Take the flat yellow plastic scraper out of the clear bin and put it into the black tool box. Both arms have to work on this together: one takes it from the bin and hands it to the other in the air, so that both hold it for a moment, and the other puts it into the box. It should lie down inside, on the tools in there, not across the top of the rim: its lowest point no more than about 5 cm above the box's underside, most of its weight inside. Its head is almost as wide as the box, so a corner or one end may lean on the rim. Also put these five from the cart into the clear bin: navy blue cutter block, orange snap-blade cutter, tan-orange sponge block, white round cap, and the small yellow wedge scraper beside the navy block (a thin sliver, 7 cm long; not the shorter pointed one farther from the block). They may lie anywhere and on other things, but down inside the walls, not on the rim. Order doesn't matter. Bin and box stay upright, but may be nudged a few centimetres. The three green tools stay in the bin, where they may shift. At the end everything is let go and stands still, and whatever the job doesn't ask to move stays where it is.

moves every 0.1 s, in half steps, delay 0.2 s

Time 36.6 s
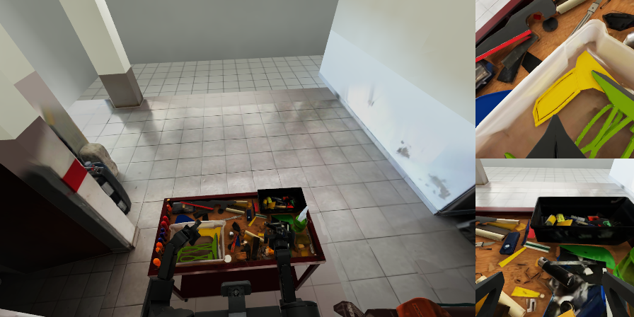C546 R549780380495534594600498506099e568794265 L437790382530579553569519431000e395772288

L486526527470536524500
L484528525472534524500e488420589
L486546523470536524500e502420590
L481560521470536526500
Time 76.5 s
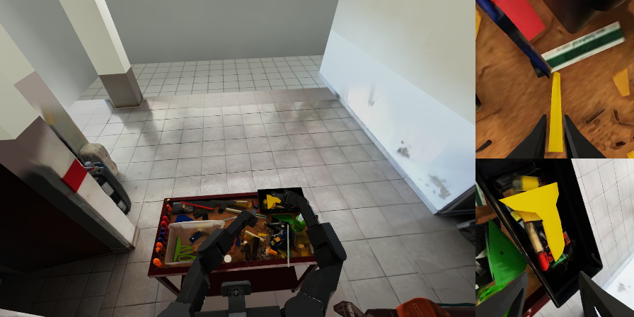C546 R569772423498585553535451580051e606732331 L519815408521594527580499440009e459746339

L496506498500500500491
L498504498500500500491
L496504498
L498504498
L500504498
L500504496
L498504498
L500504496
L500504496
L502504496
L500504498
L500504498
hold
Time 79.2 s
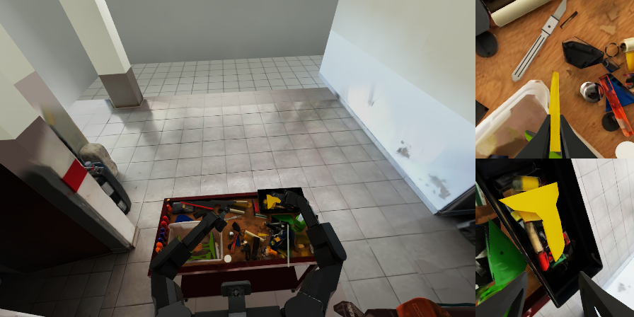C546 R569772423498585553535451580051e606732331 L465797390521595524575500434009e401749322

L405556478502502500491
L429576481500502500491
L454562495
L468540506500496504491
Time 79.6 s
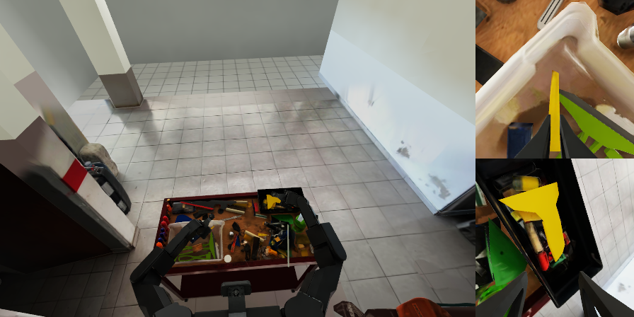C546 R569772423498585553535451580051e606732331 L448807385526593525572499431009e389747312

L477506517
L483496513
L489492511
L489492511
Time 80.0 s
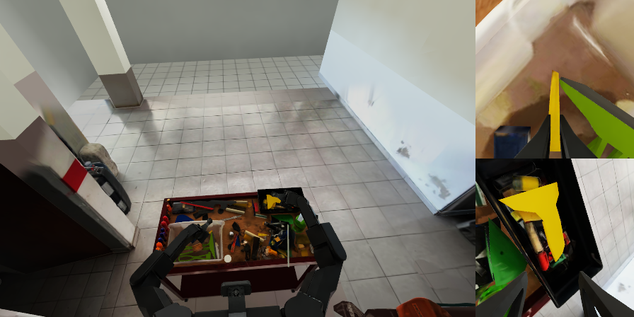C546 R569772423498585553535451580051e606732331 L446813384524594524573499432009e389749310

L489492511
L489492511
L491492509
L491496507
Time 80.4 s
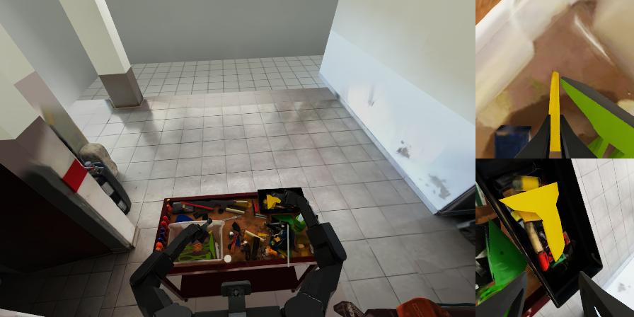C546 R569772423498585553535451580051e606732331 L445813384524594524573499432009e388749310

L492496505
L494496506
L498494504
L500494504
L502496502
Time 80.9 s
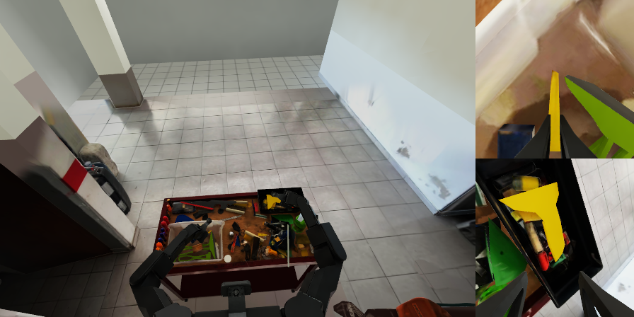C546 R569772423498585553535451580051e606732331 L444813385523594525574499432009e388749310

hold
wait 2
L502494500500500500514
L502488500500500500513
L514458495500496500512
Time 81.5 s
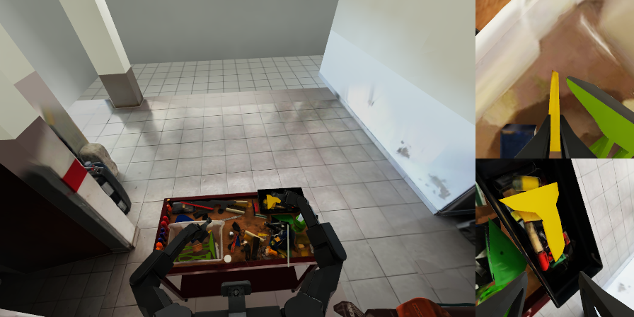C546 R569772423498585553535451580051e606732331 L444813385523594525574500432009e388748311

L529426492498492498500
L575404485500486494500
L605404481502480496500
L647436466500482494500
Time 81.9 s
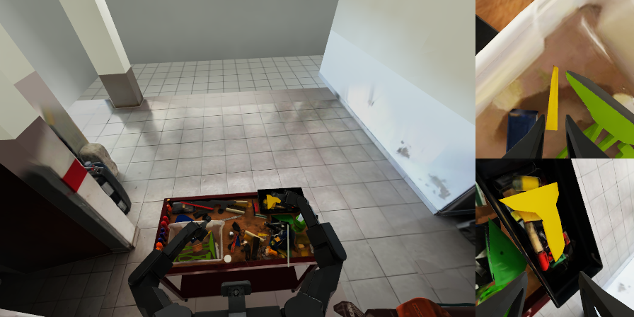C546 R569772423498585553535451580051e606732331 L444803384516596524582501442021e390749312

L677460462501484492500
L679486454499484492500
L666502451496482496500e610524563
L635534453492484495500e597518551
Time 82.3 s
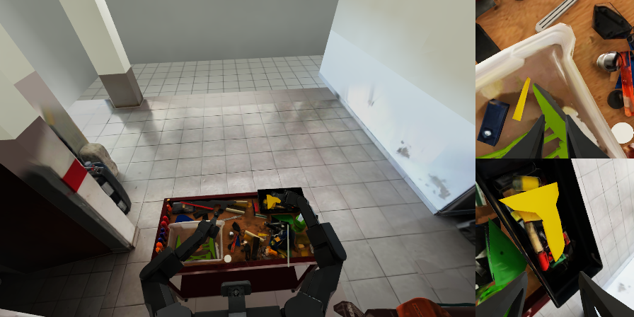C546 R569772423498585553535451580051e606732331 L463794381510596527592502460021e398752317

L607550463496488502500
L565546482498486500513
L543550483492492499513
L521540481492496499508e519500509
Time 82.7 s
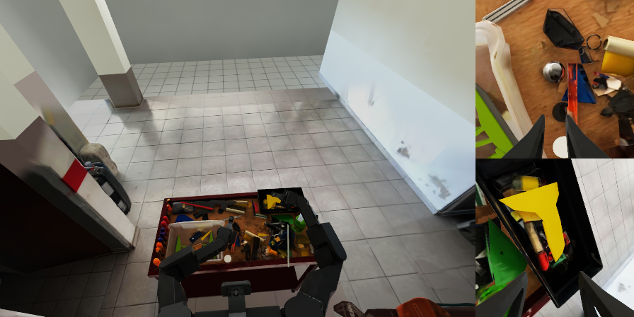C546 R569772423498585553535451580051e606732331 L485799375506596528597501475027e415757325

L517520489e511490513
L513504493
L510494503
L510498499
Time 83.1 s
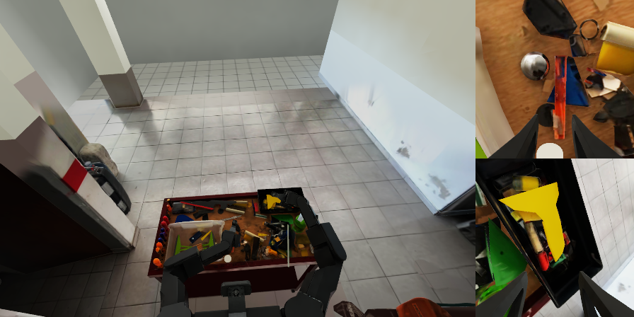C546 R569772423498585553535451580051e606732331 L487805372506597524597500476034e419758326

L510498499
L508500499
L508500499
L508500499
L508500499
L506500498
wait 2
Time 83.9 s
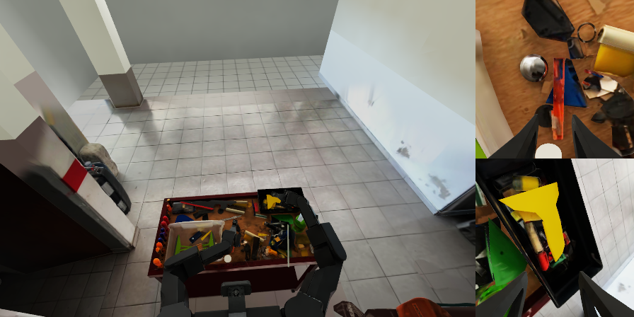C546 R569772423498585553535451580051e606732331 L488805372506597524597500476034e420758327

hold
L504514504
L507526509
L506540506
L504550498496502500500e508504501
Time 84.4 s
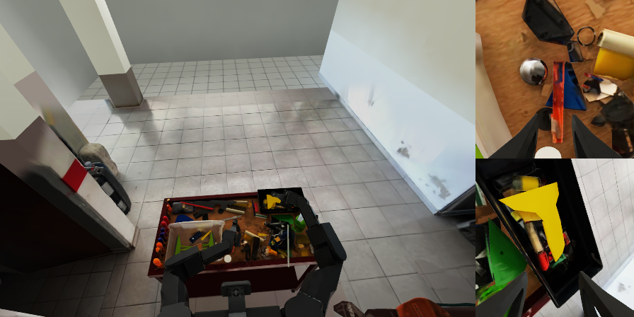C546 R569772423498585553535451580051e606732331 L489805374506596526597500476034e420758327

L499548490e502500502
L493532491
L494516496
L496510494
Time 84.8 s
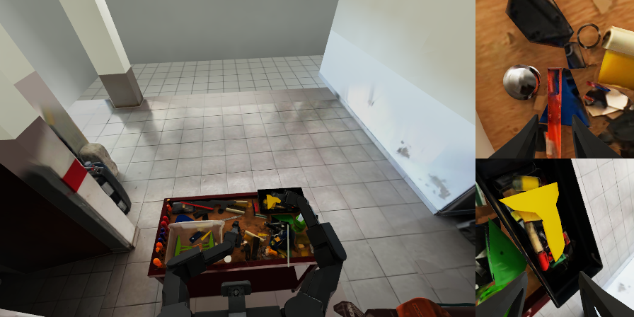C546 R569772423498585553535451580051e606732331 L490813375506596526597500476034e422759327

L498506494
L498506494
L498506494
L498506494
L498502498
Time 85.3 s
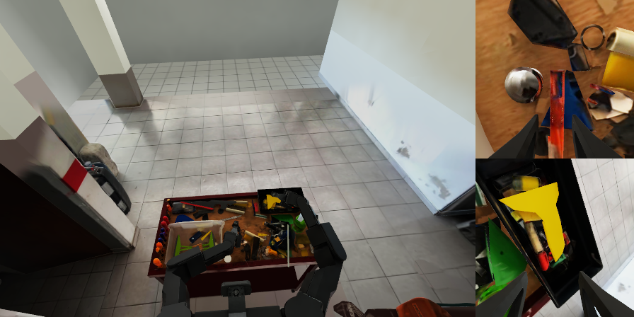C546 R569772423498585553535451580051e606732331 L490813375506596526597500476034e422759327

L496502498
hold
hold
hold
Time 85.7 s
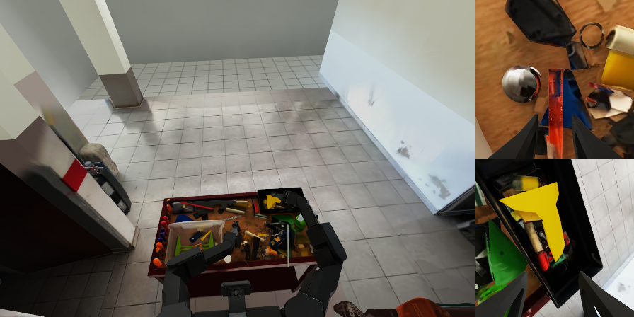C546 R569772423498585553535451580051e606732331 L490813374506597525597500476034e422759327

L500500500500500500472
L500500500500500500472
L500500500500500500485
L500500500500500500494
L500500500500500500494
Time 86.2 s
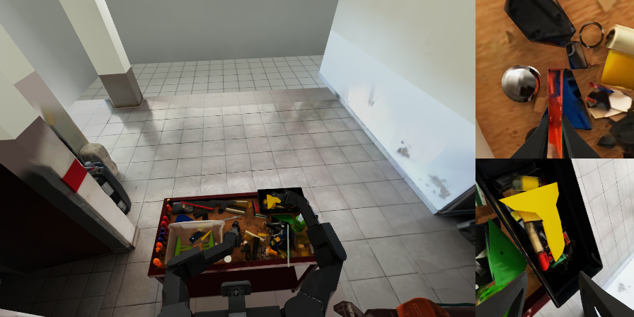C546 R569772423498585553535451580051e606732331 L490813374506597525597500476013e422759327

L500500500500500500494
L500488500
L500474500
L494442498
L486408501
L451398507508500499490e438424526
